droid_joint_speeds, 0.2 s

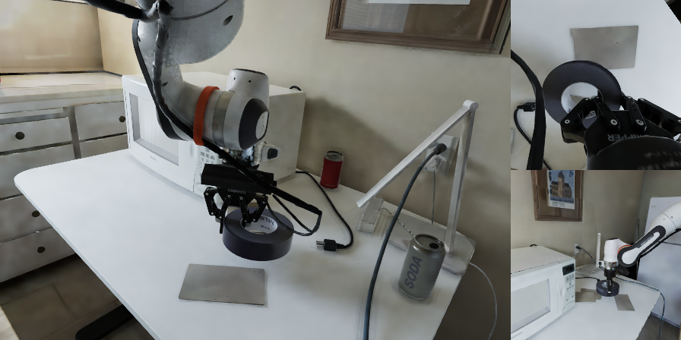R joints -71 42 61 -127 -53 134 -10, 515 -75 65, -5 2 -100, -59 81 4, 44. Camera 58 -508 479, 71 59 -39, 66 -75 7

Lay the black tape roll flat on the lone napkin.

[-0.31, -0.35, 0.10, -0.45, 0.13, 0.28, 0.23, 0.96]
